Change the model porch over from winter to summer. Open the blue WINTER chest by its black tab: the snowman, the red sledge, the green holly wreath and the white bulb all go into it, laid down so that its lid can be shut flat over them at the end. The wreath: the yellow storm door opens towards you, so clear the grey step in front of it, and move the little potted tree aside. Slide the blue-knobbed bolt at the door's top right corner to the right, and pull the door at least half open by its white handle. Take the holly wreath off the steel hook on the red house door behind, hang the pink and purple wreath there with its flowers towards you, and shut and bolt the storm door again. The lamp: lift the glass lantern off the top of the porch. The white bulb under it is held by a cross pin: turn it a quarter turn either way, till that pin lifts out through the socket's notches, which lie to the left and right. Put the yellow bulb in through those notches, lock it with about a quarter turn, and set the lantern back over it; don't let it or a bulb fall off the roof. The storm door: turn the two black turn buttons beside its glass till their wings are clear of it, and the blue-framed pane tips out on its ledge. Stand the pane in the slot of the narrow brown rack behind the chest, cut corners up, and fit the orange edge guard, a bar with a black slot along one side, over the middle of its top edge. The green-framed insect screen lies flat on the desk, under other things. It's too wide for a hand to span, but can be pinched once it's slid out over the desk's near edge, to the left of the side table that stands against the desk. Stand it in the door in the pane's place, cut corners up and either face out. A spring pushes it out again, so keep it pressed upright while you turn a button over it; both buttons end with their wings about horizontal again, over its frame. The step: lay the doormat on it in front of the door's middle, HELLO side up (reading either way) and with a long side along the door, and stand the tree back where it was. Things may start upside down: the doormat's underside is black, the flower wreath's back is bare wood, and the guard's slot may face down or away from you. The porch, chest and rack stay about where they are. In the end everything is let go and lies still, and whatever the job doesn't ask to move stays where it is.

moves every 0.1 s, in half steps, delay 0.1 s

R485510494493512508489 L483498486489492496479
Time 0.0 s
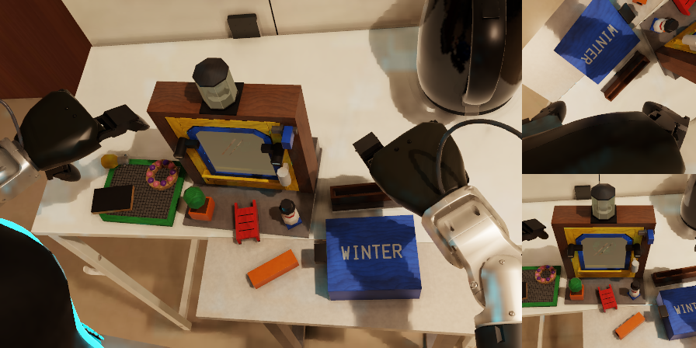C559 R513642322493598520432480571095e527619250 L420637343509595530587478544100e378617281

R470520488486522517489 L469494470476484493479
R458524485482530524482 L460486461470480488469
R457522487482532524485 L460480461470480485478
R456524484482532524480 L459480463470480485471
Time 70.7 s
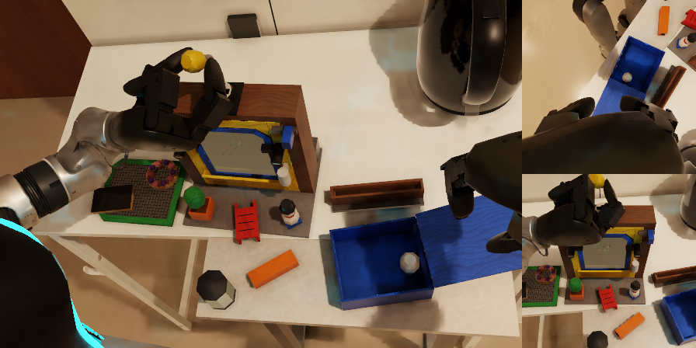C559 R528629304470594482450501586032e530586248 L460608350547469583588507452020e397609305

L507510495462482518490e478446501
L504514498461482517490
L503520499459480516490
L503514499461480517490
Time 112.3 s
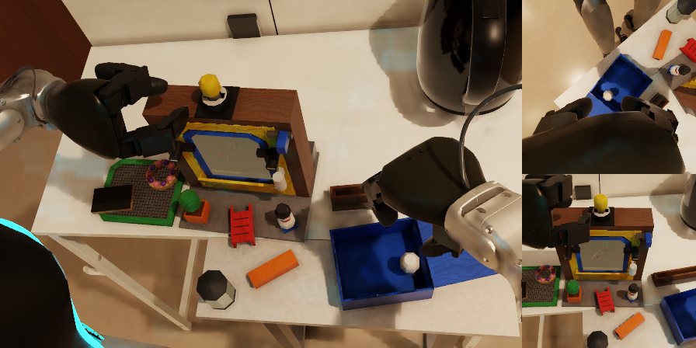C559 R508635306481597483426497567040e530587251 L447614342567542561567503425035e388592301

R439516506508472493512 L479510488476482498500
R433518508509470492511 L475510488473480498500
R440516505510474494509 L478510490478482499500
R440516507511474493512 L479510488476482498500
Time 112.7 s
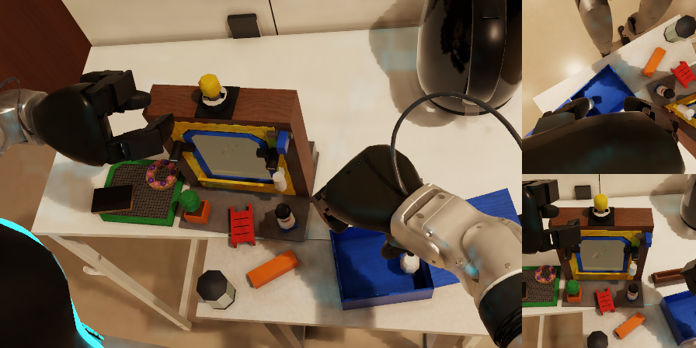C559 R497639306486598485415496553045e531590255 L443616340560550562575493434035e384591297

R433518508514470492511 L476512486473480498500
R441514506511472493509 L476510489476482498500
R443514507511474493509 L477510487476482498500
R435518509511470493508 L475514488471478497500
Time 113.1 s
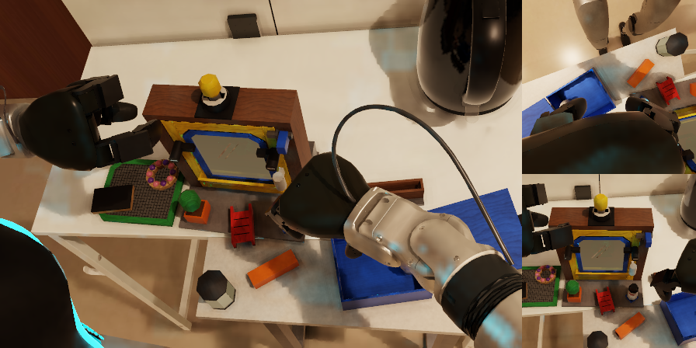C559 R486642307491599489408496539051e530594262 L439617338553558562582484445035e381590294

R441516506509474492507 L476514489475482499500
R444516505510474490506 L477516487473482498500
R437518505512470491505 L471516486469478498500
R447514504510476494505 L476514489475482499500
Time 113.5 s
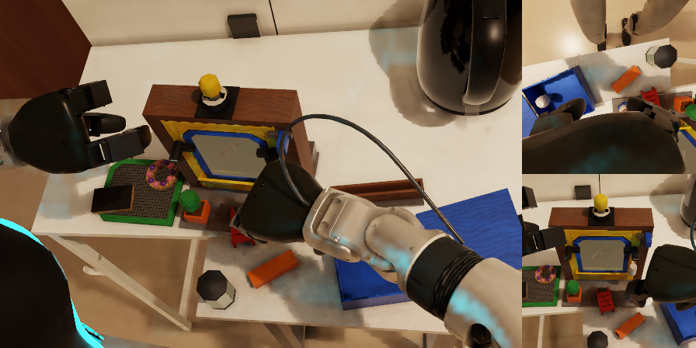C559 R474645308495600493402497522053e528599269 L434618336546567559588476459035e379589290

R458514506509480492505e481528533 L476514486473480498500
R454514508509478492505 L470518485469476498500
R463508509510482494505 L462520483463470497500
R487502506507492495505 L463520484463470497500
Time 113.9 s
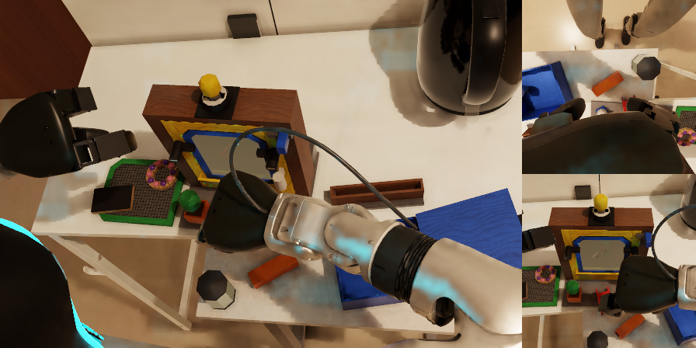C559 R466648309498600497400499509053e524603275 L429620334538576553592470477035e377587286

R499498502504498498505 L464522482462472499500
R498498499503498499505 L463522481462472499500
R497498501503498499505 L463522481460470498500
R497496501503498499505 L460522482461470496500
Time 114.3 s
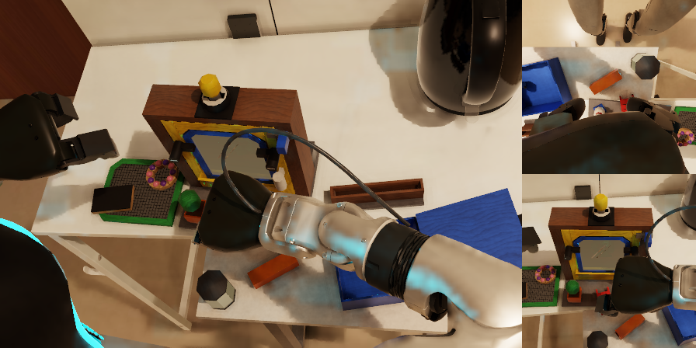C559 R466648309500600498400500509053e524604276 L422622332530585542594466501035e376585281

R498498499503498499505 L462522483461470496495
L463522481460470498495
L460520482460470498500
L460520482460470498500
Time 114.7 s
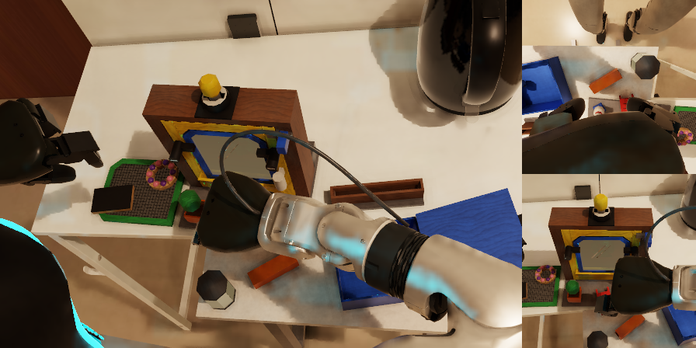C559 R466648309500600499400500509054e524604276 L417624329526593527591468524032e375583277

L460522482463470497500
L457522482463468497500
L457522482462468499500
L456520484462468499500
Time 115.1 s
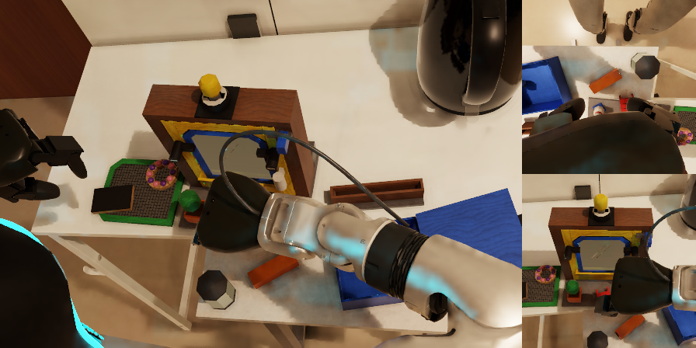C559 R466648309500600499400500508054e524604276 L410627327523597511585474547032e375582274

L457520482462468499500
L457520482462468499500
L470514488473478498500
L471514490478480499500
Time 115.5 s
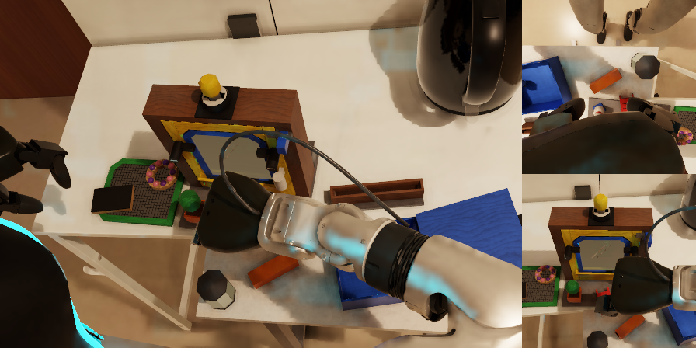C559 R466648309500600499400500508054e524604276 L404629325524597495575485564032e375581272

L469514489477480500500
L468516488475478499500
L477512492484484500500
L479510493486486501500
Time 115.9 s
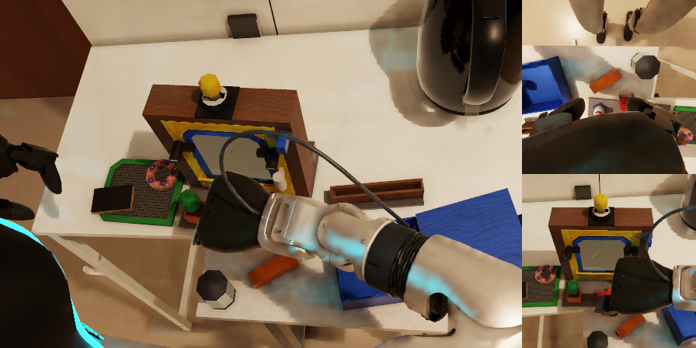C559 R466648309500600499400500509054e524604276 L401630324526596487569491572032e375581272

L477510492486486501500
L475512491483486502500
L475512491483484502500
L475512491483484502500
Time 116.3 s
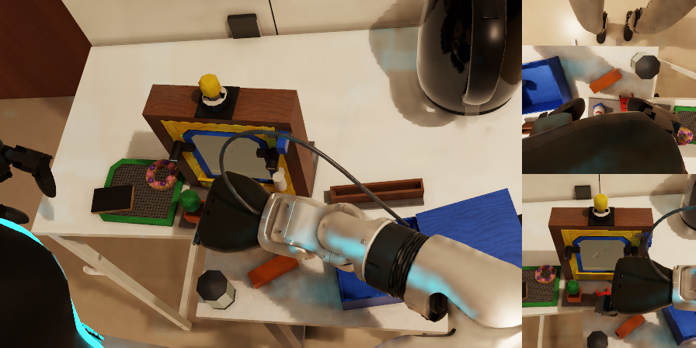C559 R466648309500600499400500509054e524604276 L399631323526595481564497577032e375581272

L482510492488488500500
L485508494493492500500
L489508496496496502500
L489508496
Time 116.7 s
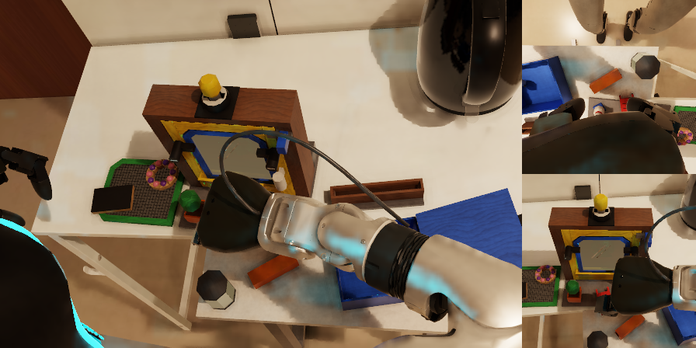C559 R466648309500600499400500509054e524604276 L398631322528594479561500579032e375581271

L489508496
L490508494
L493504496
L497502498
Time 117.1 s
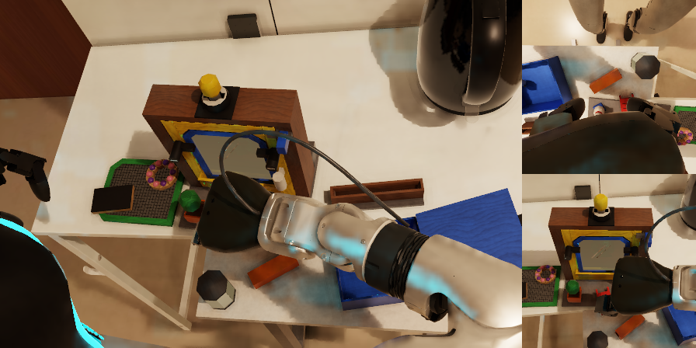C559 R466648309500600499400500509054e523604277 L397632322528594478560501580032e375581271

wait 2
R475514491
R454530480
R442542473
R443544472
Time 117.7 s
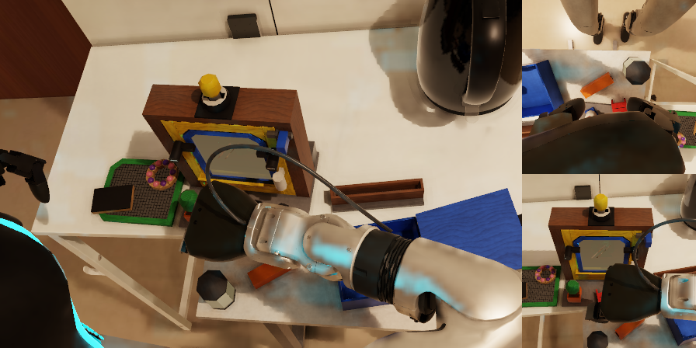C559 R459651306499600499400499508054e520609279 L397632322527594478560502580032e375581271

R444542473
R454536476
R466530483
R481530489
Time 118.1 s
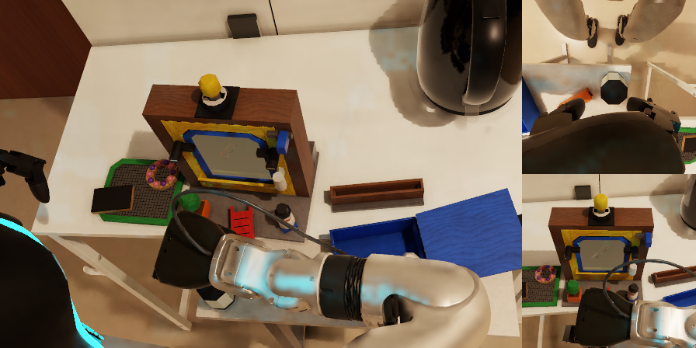C559 R450657302499600499400499508054e515616281 L396632322527594478560502580032e375581271

R491534492
R494534494
R492526493
R496520495
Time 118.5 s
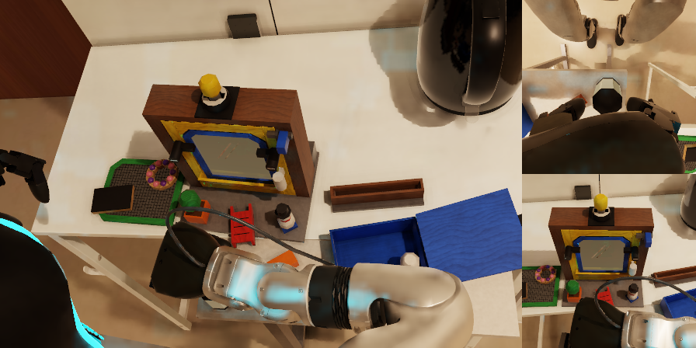C559 R448662301500600500400500509054e512619281 L396632322527594478560502580032e375581271

R499520495
R499520495
R497520494
R495520493
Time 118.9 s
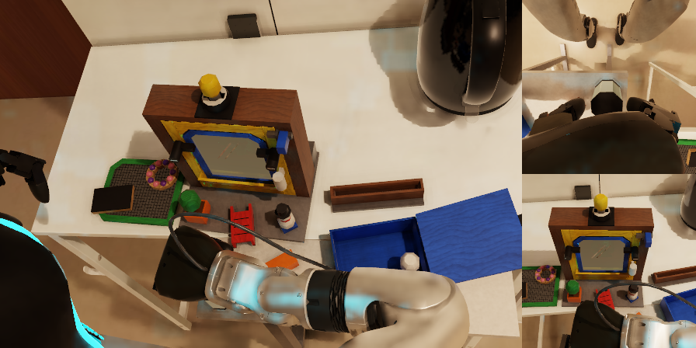C559 R448665302500600500400500510054e512621281 L396632322527594478560502580032e375581271

R495514493
R497510494
R498506492497496501460
R496504491497496501460
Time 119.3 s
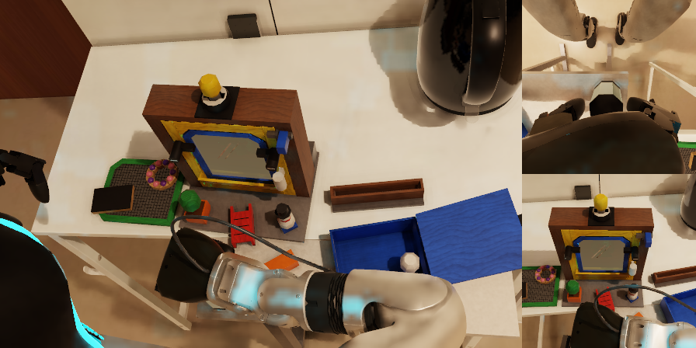C559 R448666302500600500400500509048e511621281 L396632322527594478560502580032e375581271

R496504491497498501460
R498504492497498501464
R498504492498498499464
R497502494498498499464
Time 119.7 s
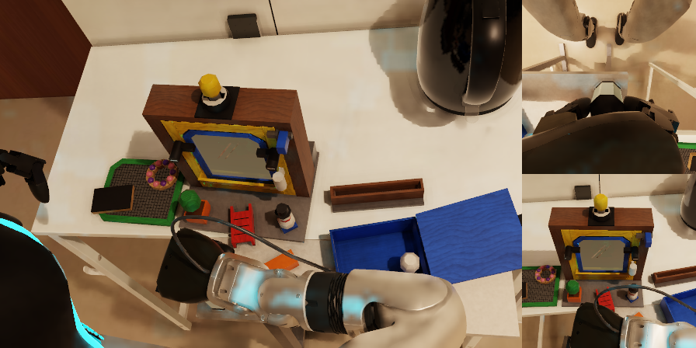C559 R448666302500600500400500509040e511621281 L396632322527594478560502580032e375581271

R499504495
R500504496
R502504497
R502502497
R502502497
hold
R499502497
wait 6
R501484498
R501464498
R501430505501506503490
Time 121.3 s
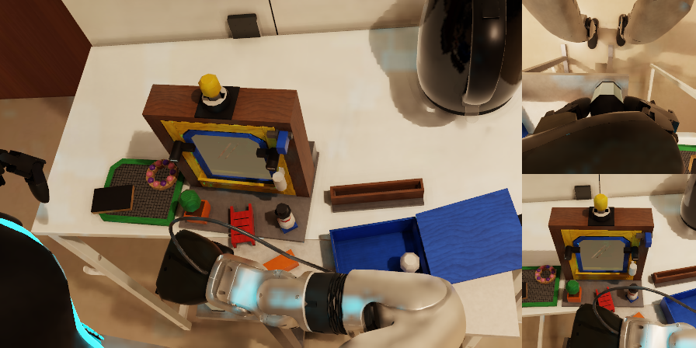C559 R448666299503600498400503507040e512620281 L396632322527594478560502580032e375581271

R504404521505514503490
R508384530507522504490
R508374535508528502490
R511370541508532502490
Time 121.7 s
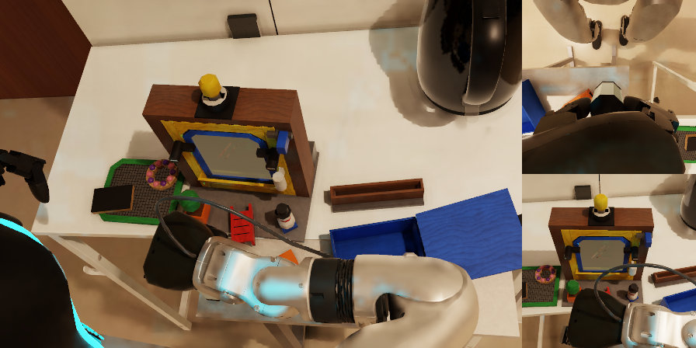C559 R450649303504600499402504517040e513614284 L396632322527594478560502580032e375581271

R511368545509536505490
R512372551508538507490e487456527
R511374557508542507490e480454527
R511376566508544509490
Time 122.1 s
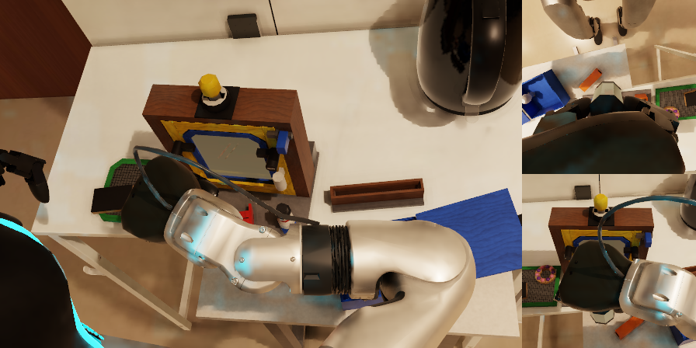C559 R452629310505600501407505536040e511605288 L396632322527594478560502580032e375581271

R516378576507546508490
R517388583504546509490
R519394592504548509490
R519408599501548510490
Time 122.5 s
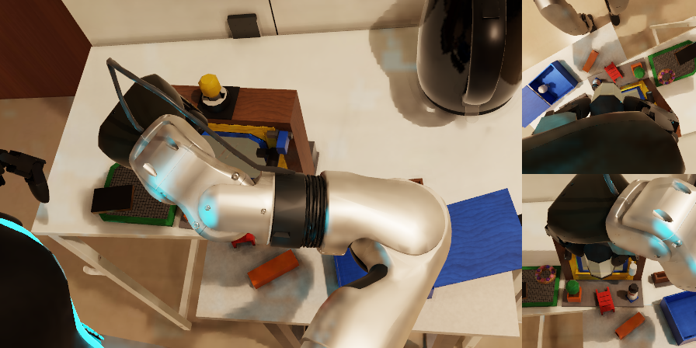C559 R454611323506600502419503558040e506596293 L396632322527594478560502580032e375581271

R522420603501546510490
R522440598499540509490
R522454594499538509490
R516468565500526507490
